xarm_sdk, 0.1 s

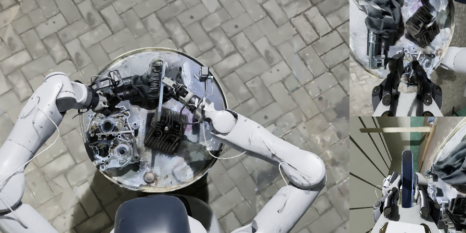R 556 -53 197, 68 73 1, 1 0 -100, 31. L 486 123 160, -6 -55 -84, -90 -34 28, 17. Camera 231 -64 1331, 17 -1 -98, -8 -100 0
right.set_servo_cartesian([556.1, -52.6, 197.1, -89.6, -0.2, -42.7])
right.set_gripper_position(220)
left.set_servo_cartesian([486.3, 122.8, 159.9, 161.3, -28.1, -60.0])
left.set_gripper_position(123)

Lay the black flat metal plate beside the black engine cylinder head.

right.set_servo_cartesian([556.1, -52.7, 196.9, -89.6, -0.2, -42.7])
right.set_gripper_position(0)
left.set_servo_cartesian([490.3, 109.1, 163.5, 149.3, -30.3, -47.1])
left.set_gripper_position(124)
